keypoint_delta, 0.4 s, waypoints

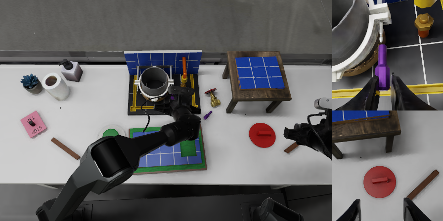R 359 567 207, 9 80 59, 99 0 -14, 37. L 24 771 388, -19 69 70, 97 26 1, 12. Camera 849, 0 91 42, 100 0 0

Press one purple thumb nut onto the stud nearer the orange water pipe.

R500500500496500501505500500 L500502502486499498510505498
